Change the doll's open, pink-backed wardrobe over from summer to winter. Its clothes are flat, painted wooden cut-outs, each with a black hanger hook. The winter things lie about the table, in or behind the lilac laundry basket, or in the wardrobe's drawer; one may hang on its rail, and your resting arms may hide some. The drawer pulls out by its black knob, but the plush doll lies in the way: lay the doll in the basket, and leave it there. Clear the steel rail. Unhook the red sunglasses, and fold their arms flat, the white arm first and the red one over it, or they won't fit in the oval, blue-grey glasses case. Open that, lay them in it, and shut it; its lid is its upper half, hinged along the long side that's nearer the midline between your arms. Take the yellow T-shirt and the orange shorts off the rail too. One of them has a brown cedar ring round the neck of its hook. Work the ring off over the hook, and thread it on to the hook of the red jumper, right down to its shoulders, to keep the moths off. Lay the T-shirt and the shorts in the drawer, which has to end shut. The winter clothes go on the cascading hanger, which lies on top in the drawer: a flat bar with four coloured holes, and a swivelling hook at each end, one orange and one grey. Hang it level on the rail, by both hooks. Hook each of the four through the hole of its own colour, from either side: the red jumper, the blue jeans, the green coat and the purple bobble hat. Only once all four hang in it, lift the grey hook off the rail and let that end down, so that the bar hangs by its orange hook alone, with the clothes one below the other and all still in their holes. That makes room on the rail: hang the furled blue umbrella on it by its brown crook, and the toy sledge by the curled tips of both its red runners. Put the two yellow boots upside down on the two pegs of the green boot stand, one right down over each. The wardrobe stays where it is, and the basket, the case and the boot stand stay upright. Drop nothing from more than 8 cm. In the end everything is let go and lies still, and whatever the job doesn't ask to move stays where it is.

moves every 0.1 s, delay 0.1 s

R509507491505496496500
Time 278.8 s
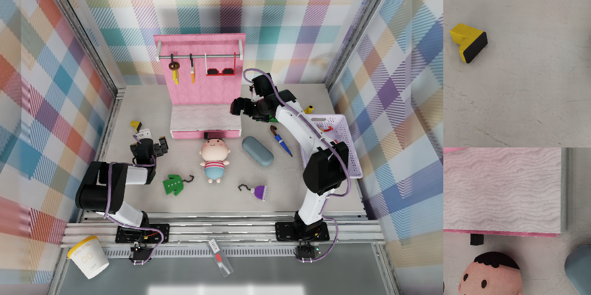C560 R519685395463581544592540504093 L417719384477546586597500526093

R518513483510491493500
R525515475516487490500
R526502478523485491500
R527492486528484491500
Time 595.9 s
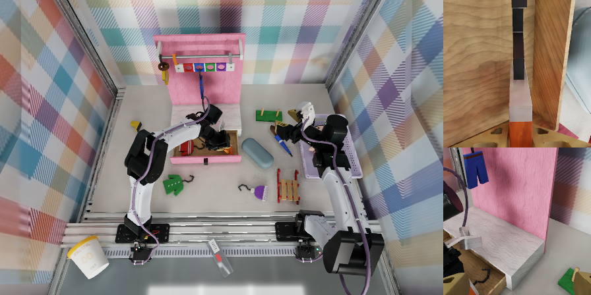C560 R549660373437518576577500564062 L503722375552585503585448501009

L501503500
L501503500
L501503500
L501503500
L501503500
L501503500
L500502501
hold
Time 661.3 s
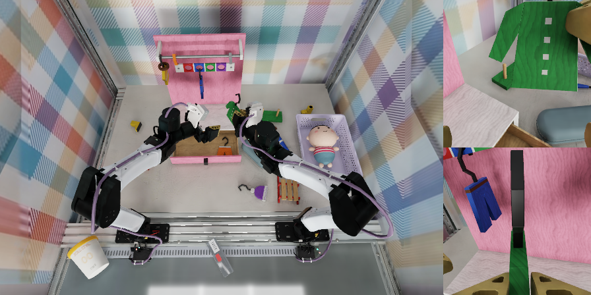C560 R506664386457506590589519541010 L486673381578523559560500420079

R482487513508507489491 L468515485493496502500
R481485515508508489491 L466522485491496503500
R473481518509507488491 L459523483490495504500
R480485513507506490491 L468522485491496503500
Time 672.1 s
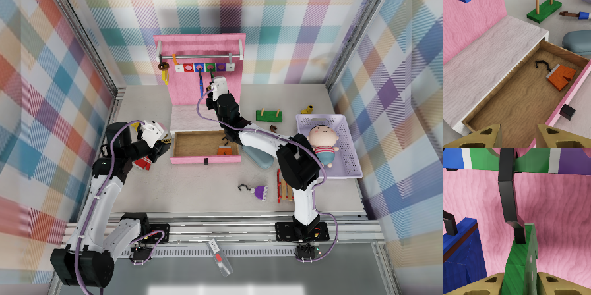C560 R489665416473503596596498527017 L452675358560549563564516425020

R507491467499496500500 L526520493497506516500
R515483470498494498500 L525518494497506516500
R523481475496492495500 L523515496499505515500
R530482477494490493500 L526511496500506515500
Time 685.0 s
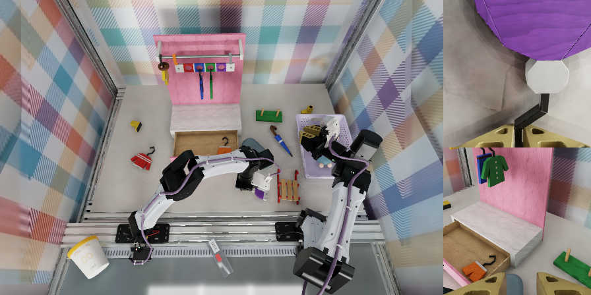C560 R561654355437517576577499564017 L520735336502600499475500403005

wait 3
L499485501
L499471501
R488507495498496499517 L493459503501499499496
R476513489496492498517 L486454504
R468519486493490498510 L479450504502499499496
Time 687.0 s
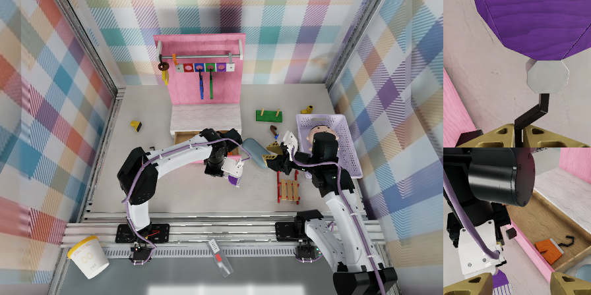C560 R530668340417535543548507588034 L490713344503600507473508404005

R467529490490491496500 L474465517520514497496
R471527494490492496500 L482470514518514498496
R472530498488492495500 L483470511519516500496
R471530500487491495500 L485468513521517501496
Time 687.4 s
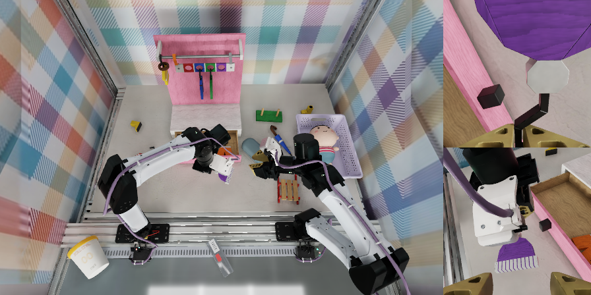C560 R518676335413543526535516592034 L482703348505598521461522410005

R478522501491494496500 L487464512523519502496
R488510502496497499500 L489461511524520502496
R496496503 L493461510525520502496
R497493502503500503500 L495462508525521503496
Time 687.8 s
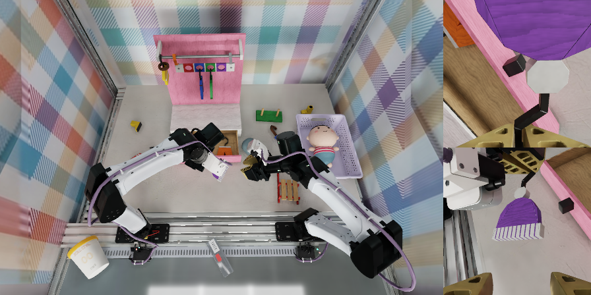C560 R513684335415550516531524592034 L478694350507592537446535424005

R497493502502500503500 L498462508525521503496
R497494502502500502500 L498461509525520503496
R497494501502500502500 L499461509526520503496
R497494501502500502500 L499460508526520503496
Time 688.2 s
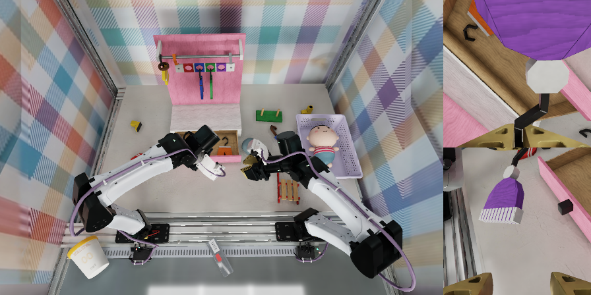C560 R513684335415550516531524592034 L478686350511586550432544441005

R497494501502500502500 L501461507527519502496
R497494501502500502500 L503460506527518502496
R497494501502500503500 L508464503529516502496
R497493501502499503500 L512467501530514501496
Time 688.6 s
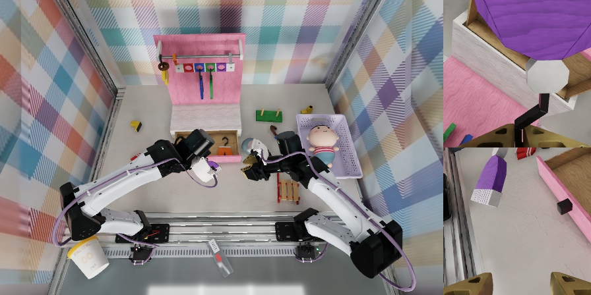C560 R513684335415550516532524592034 L479677350519574565419549468005

R497493501502499503500 L519478496531508500496
R497494500502499502500 L522484494531502498496
R497494500502499502500 L519485496527498495496
R497494500502499502500 L514485500523494493496
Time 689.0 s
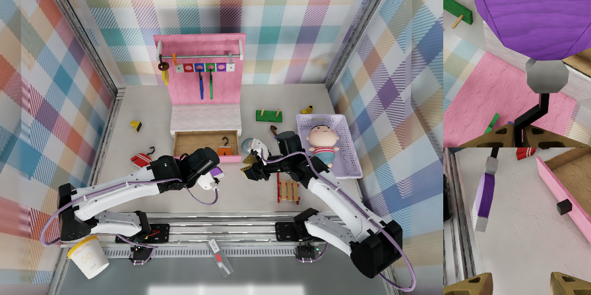C560 R513684335415550516532524592034 L485677345524561575413548489005

R497494500502499502500 L510485503520492491496
R497494500502499502500 L510489503517492492496
R498495500502499502500 L509494501514493492496
R498495501 L506494502511493492496
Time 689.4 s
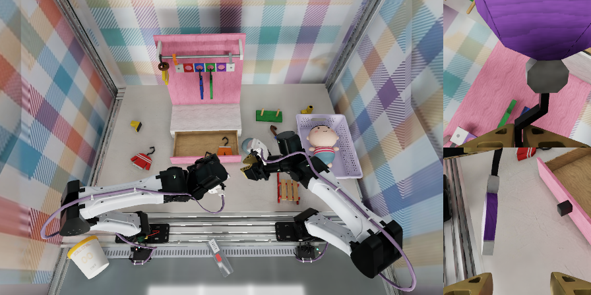C560 R513683335415550516531523592034 L489676343523549584413549495005

R499496500 L504493502510493491496
R499497500 L504493501509493491496
R499497500 L504495500509494491496
R499497500 L504497500509494492496
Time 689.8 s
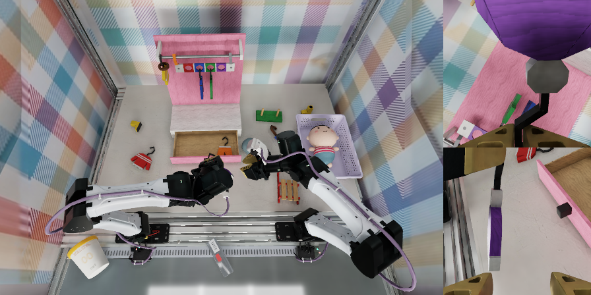C560 R513683335415549517531523592034 L492677342521544587413550496005

R499497500 L501496501507495492496
R499498499 L499494503506495492496
R499498499 L497492503505495492496
L497493503505496492496
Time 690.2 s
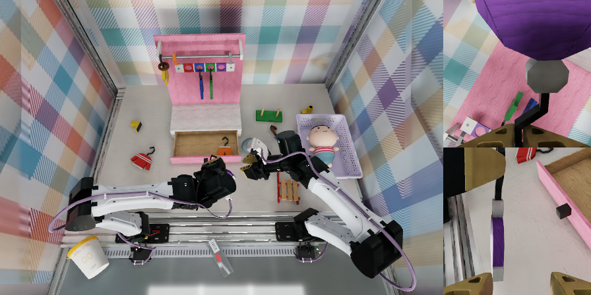C560 R513683336415549517531523592034 L493678341520541589414550497005

L498494503504496493496
L498494503504497493496
L498494502504497493496
L498494502504497493496
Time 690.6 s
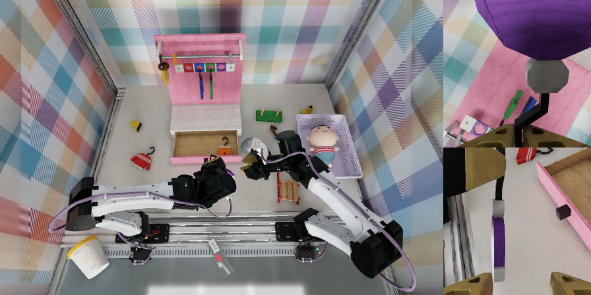C560 R513682336414549517531522592034 L493677341520540589414551496005

L498494502504497493496
L498494502503497493496
L497494503503497493496
R491510495494497501500 L497494503503497494496
R484517492490495501500 L497494502503497494496
R483521492488494500500 L497494503504497494496
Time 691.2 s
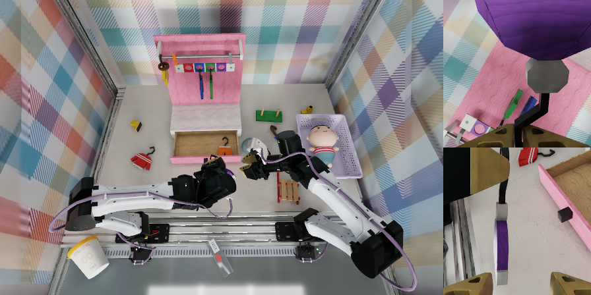C560 R511682335413548515529523593034 L493677341520540589414551496005

R485526494487495498500 L497494503503497494496
R488525494488496498500 L497494502503497494496
R489522494490496498500 L497494502504497494496
R490520495492496497500 L497494503504497494496
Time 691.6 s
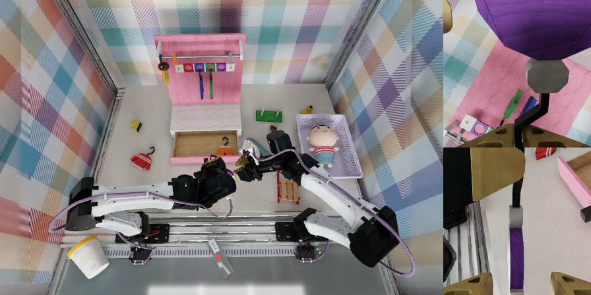C560 R505686333413548505523533592034 L493677341520540589414551496005

R492519496493497497500 L497494503503497494496
R493518497493497497500 L497494502503497494496
R493514498494498497500 L498494502503497494496
R493513498495497497500 L498494502503497494496
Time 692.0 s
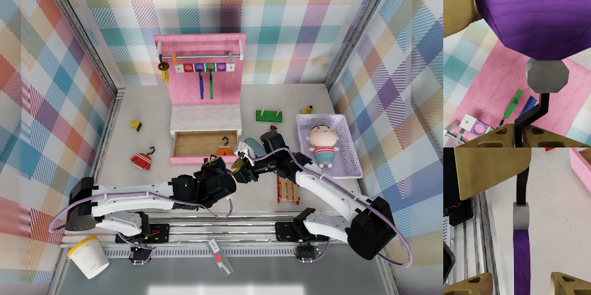C560 R503690332414550500521537591034 L493677341520540589414552496005

R492511499495497497500 L497494502503497494496
R494508501497498498500 L497494503504497494496
R496505501498499498500 L497494502504497494496
R498504501 L497494502504497494496
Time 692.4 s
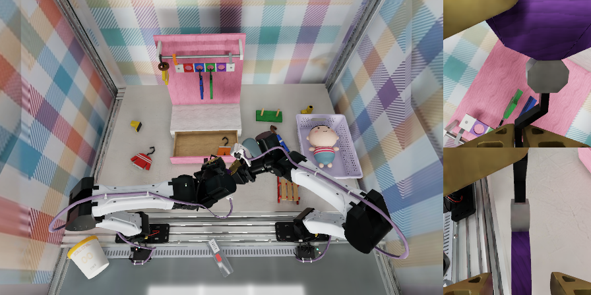C560 R501692331415552496520539590034 L493677341520540589414552496005

R499503501 L497494502503497494496
R499504502 L497494503503497494496
R499504502 L498494502503497494496
R499504502 L498494502503498494497
R499504501 L497494503503497494496
R500505501 L497494502503498494496
R500505501 L498494502503498494496
R500505502 L498494502503497494496
R500505502 L498494502503498494496
R500505501 L497494503503497494496
R500505501 L497494502503498494496
R500505502 L498494502503498494496
R500505501 L497494502503497494496
R500505502 L497494502503497494496
R500505502 L498494502503498494497
R500505502 L498494502503498494497
R500505502 L497494502503498494497
R500505502 L497494502503498494497
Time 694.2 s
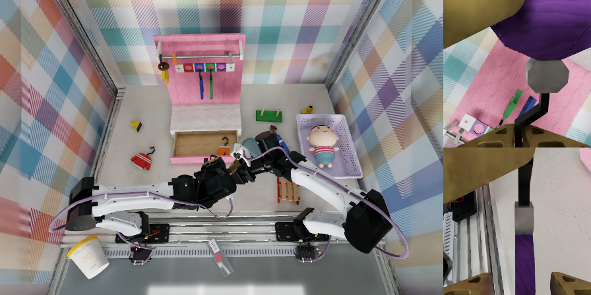C560 R501692331414552496519539590034 L493677341520540590415552496005

R500504501 L497494502503498494496
R500503500 L498494502503498494496
R501502500 L498494502503498494497
L497493502503498494497
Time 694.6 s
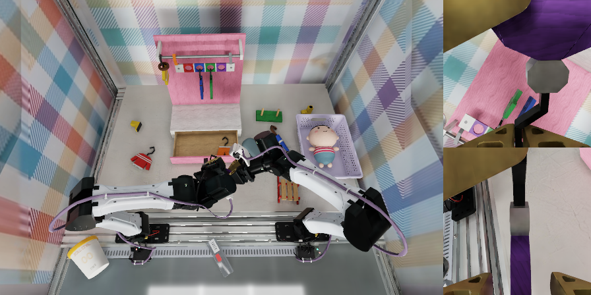C560 R501692332415552495519540590034 L493678341520540590415552496005

L498492502503498494497
L497493502503498495497
R501501500499500499467 L498493502503498495497
R501501500499500499467 L498492502503498495497
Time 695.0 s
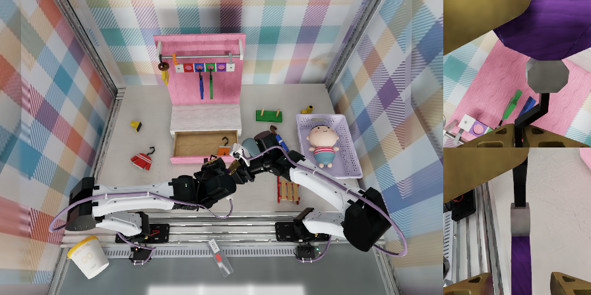C560 R501692332415552495519540590024 L493678341520540590415552496005

R501501500499500500486 L498492502503498495497
R501501499499500500491 L498493502503498495496
R501501499499500500491 L498493502503498495496
R501501499499500500491 L498493503503498495496
L498493502503498495496
L498493502503498495496
R500501498 L498493502503498495496
R500501498 L498493502503498495496
R500501498 L498493502503498495496
L498493502503498495496
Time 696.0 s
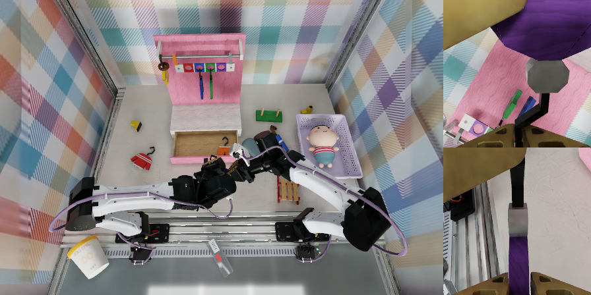C560 R501692332415552496520539590010 L493678341520539590415552496005

L498493502503498495496
L498492502502498495497
L498492502502498495497
L498492502502498495497
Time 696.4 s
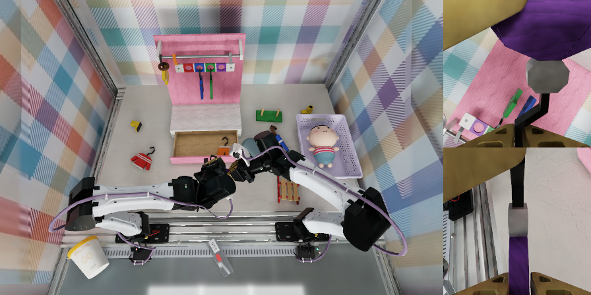C560 R501693332415553496520539590010 L493678341520539590415553496005

L498492502502498496497
R501500498 L498492502502498496497
L498492502502498496497
L498492502502498496497
R500500498 L498492502502498496497
R500500497 L498492502502498495497
R500500498 L498492502502498496497
R500500498 L498493502502498496497
R500500498 L498493502501498496497
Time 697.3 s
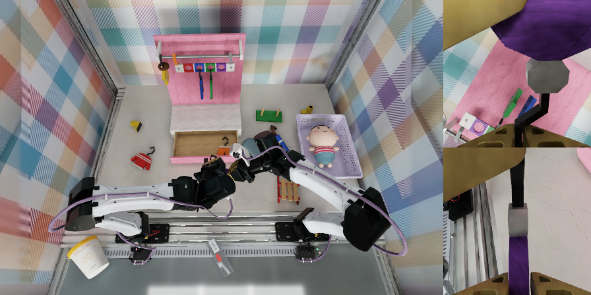C560 R501693332415553496520539590010 L493678341520538590415553497005

R500500498 L498493502501498496497
R500500498 L498493502501498496497
R500500498 L498492501501498496497
R500500498 L498492501501498496497
R500500498 L498493501501498496497
R500500498 L498493501501498496497
R500501498 L498493502502498496518
R501500499 L498493502502498496518
L498494501501498497513
R502503501
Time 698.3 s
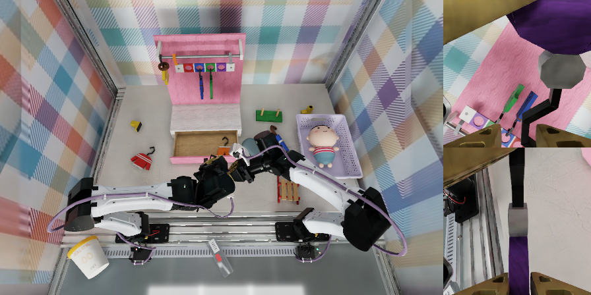C560 R500692331414551494520543588010 L493676342520536591417556496020

R502504501503499498492
R502504501504499498491 L498501500
R503503502504499498492 L497498493500502501500
R504502502504499498492 L496496486500505499500
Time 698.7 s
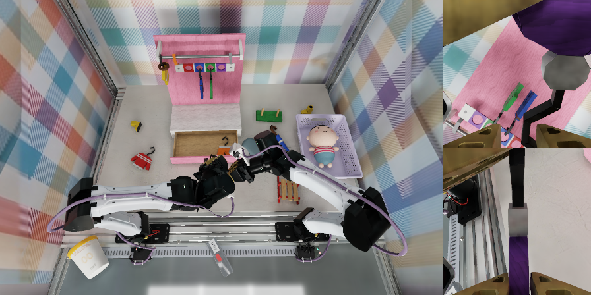C560 R500692331414551494519544588010 L493676342520535591418558496021

R505500506506502498491 L493490474501510496500
R507499513508505498491 L492488464501514493500
R507498514509505498492 L494491468500513495500
R507494527513512499491 L499498481499508499500
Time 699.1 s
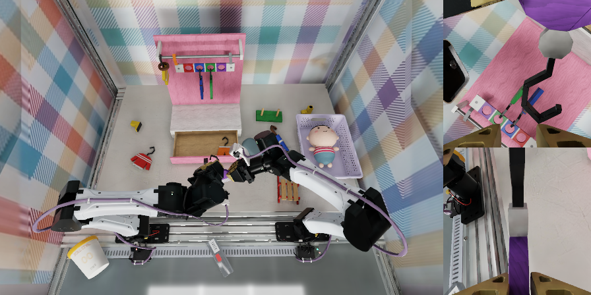C560 R500691331414550493519544588010 L490671334531531590423564504021

R505490537517517500491 L502506493499504503500
R505486548521523501492 L503511497499503505500
R505485554522526501492 L503511497499503505500
R505485557523528501491 L503511497499503505500
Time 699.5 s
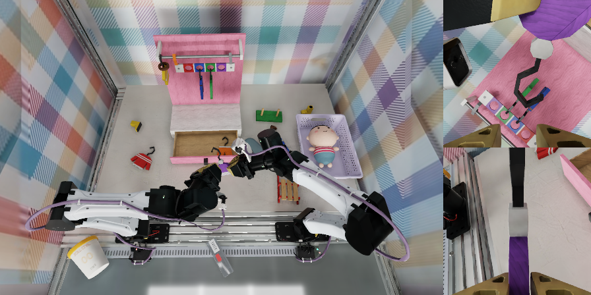C560 R501687338412547509530537588010 L490669331535529589426567507021

R506483560523529501492 L503510497499503505500
R507481560524530502492 L503510497499503505500
R507478560525530502492 L504510497498503505500
R507478560524530502492 L504510497498503504500
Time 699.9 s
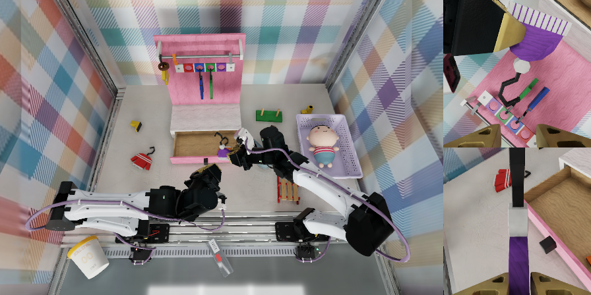C560 R501684350416543532546527585010 L490669331535529589426566507021

R507479560524530502492 L504510497498503504500
R507479559523531502491 L504510497499503504500
R508476558524531502491 L504510497498503504500
R510473558524532503491 L504510497498503504500
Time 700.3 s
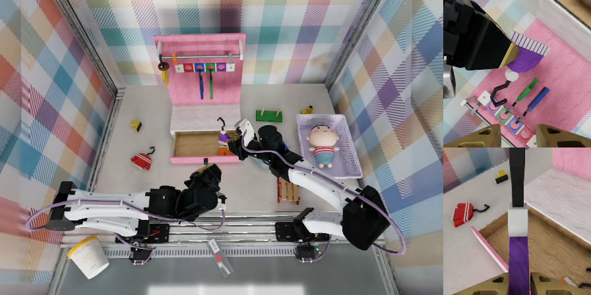C560 R501680363424534555563517576010 L490669331535529589426566507021

R511469558525532503491 L504509497498503504500
R512464558526533504491 L504509497499503504500
R512457557526533505491 L504509497498503504500
R512451557527532506492 L504509497498503504500
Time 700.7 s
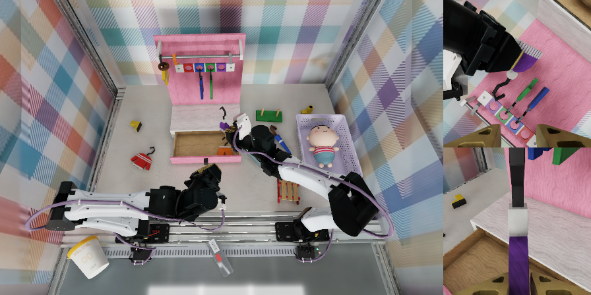C560 R501680376438526574578508562010 L490669331535529589426566507021

R513450554526531506492 L504509497498503504500
R514455545523527504491 L504509497498503504500
R512463537519522502491 L504509497498503504500
R510469531516517501492 L504509497499503504500
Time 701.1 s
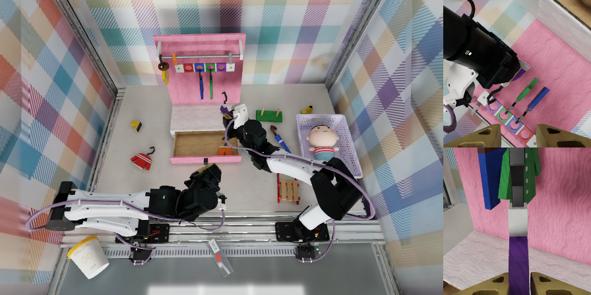C560 R501674390454512588589504546010 L490669331535529589426566507021

R508473528513515500491 L504509497499503504500
R509478525511513499491 L503508497499503504500
R509479522510513499491 L503508497499503504500
R510481520509512499491 L503508497499503504500
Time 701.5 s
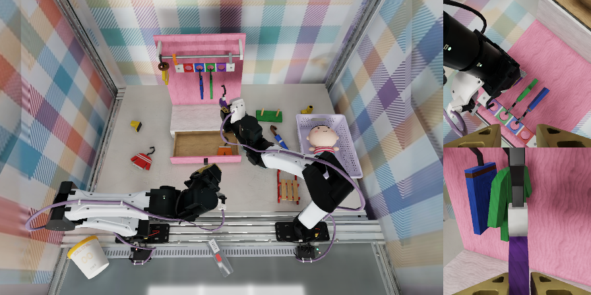C560 R499671395458506590591504542010 L490669331535530589425566507021

R510482520509512498491 L503508497499502504500
R511483520508512498491 L503508497499502504500
R511484520508512498491 L503507498499502504500
R513485518508512498491 L502506499499502503500
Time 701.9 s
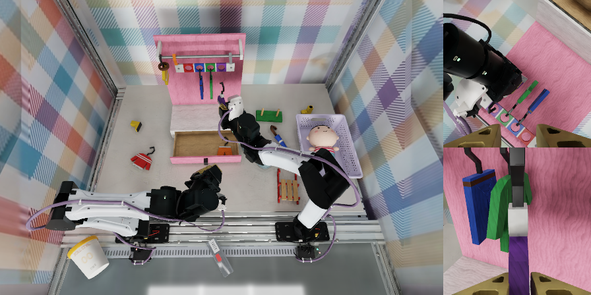C560 R498670397458505591591504542010 L490670331535530589425565507021

R514486516508512498491 L501505499
R515486514508512498491 L501504499
R516485514508512498491 L501504499
R516484513508511498491 L501504499
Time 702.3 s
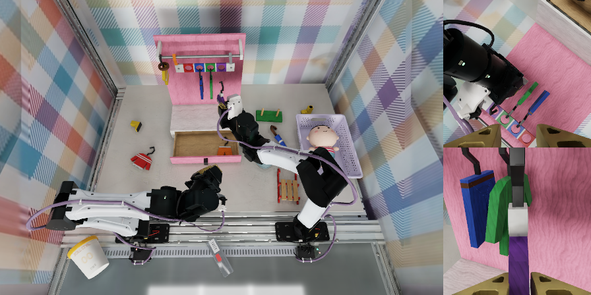C560 R497670398459504591591504541010 L490670331536531588425565508021

R515484513508511498491 L501504500
R515485513507511498491 L501504500
R515485513507511498491 L501504499
R514485513507511498491 L501504500
R515486513507511497491 L500504500
R515486512507511497491 L501504500
R515487512507511497491 L500504500
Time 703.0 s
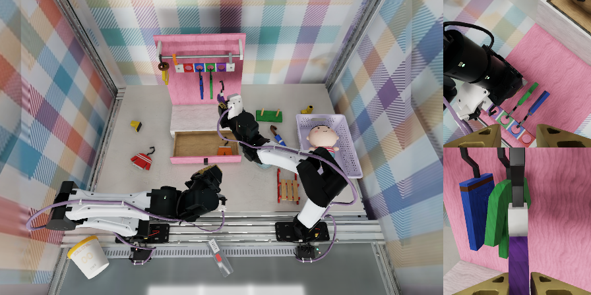C560 R497670399459504591591504541010 L490670331536531588425565508021

R515487512507511497491 L500504500
R515487512507511497491 L500504500
R515487512507511497491 L501504500
R515487512507511497491 L501503500
R514488511506510498491 L500503500
R511491508505508499491 L500503500
R508495505503506499491 L500503500
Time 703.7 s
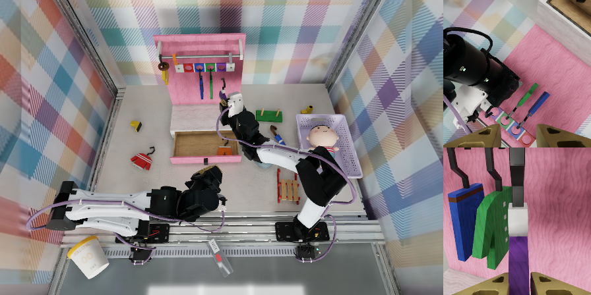C560 R499667401464500593593501536010 L490670331536531588424565508021

R506498504501505499491 L500503500
R505499503501504500491 L500503500
R504499503500503500491 L500502500
R504500502500503500491
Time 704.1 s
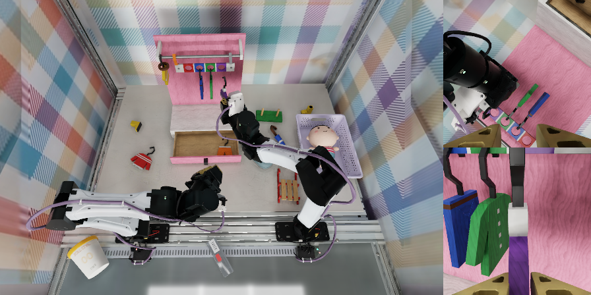C560 R500666401465499594594500535010 L490671330536532588424565508021

R504501502500503499491
R504501502500503499491
R504501502500503499491
R502500513500503500491
R499500523501503500491
R497500528501503501491
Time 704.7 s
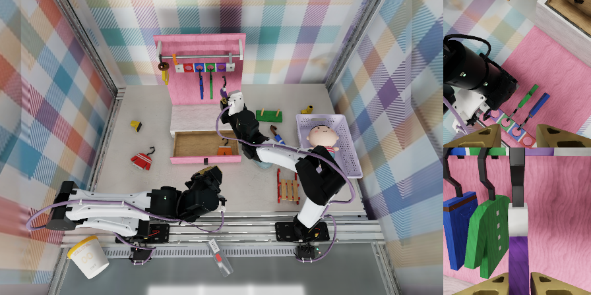C560 R500665404467498594594500533010 L490671330536532588423564508021

R496502526
R494502522501502501491
R493500520
R494502518
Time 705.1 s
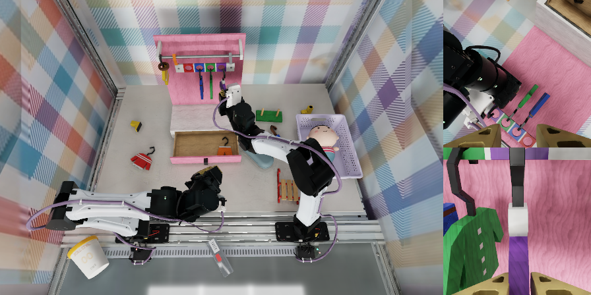C560 R498666413469496595595500531010 L490671330536532588423564508021

R496503516
R497505513
R496506511499501500491
R495507510
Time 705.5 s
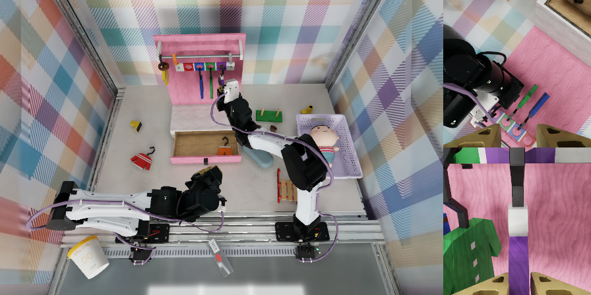C560 R497666417471495595596501529010 L490671330536532588423564508021

R496506510
R498505508
R499507506
R500509504
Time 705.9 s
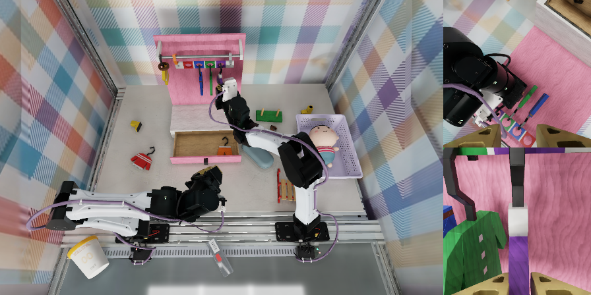C560 R496666419471495596596501529010 L490671330536532588423564508021

R501511501
R502511498498500498491
R502510496
R502510496
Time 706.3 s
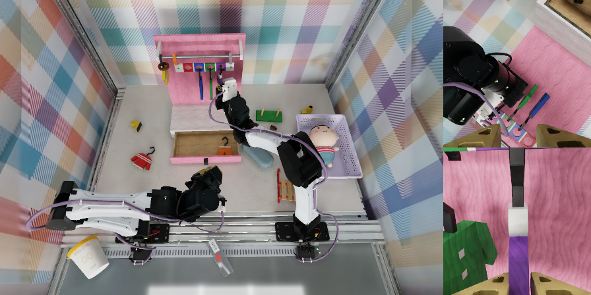C560 R496667420471495596596501529010 L490671330536532588423564508021

R502510496
R502510496
R502510496
R502508497
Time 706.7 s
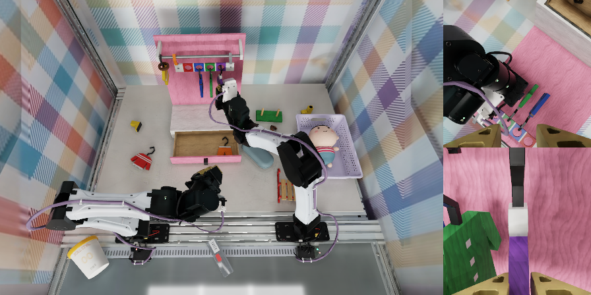C560 R496669419471496596596500529010 L490671330536532588423564508021

R501503498
hold
R500498499
R500498499
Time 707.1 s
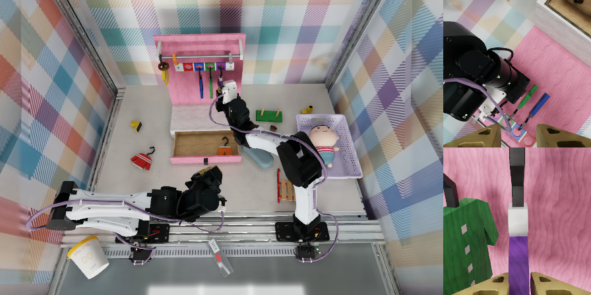C560 R497670419471497596596500529010 L490671330536532588423564508021

R500498499
R500498499
R500498499
R500498499
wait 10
R500499499499500500514 L495497507499498492517
R500499499499500500507 L490495513498496484517
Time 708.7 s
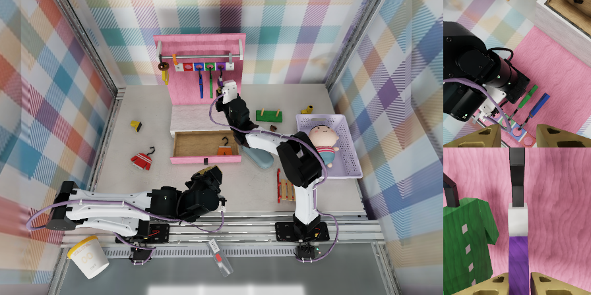C560 R497670419471497596596499529010 L490671330536532588423564508025

L486492519497495476509
L483488521497495471500
R500503500 L485484520497495468500
R500503500 L488484519496496466500
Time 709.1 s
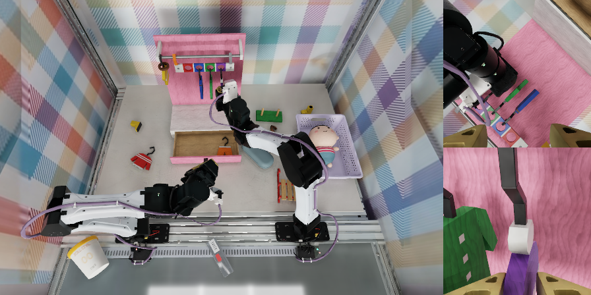C560 R497669419471497596596500529017 L485671336535529589433574502037

R500503500 L490484519496496465500
L490485519496496464500
L490484518497497464500
L489483518497497463500
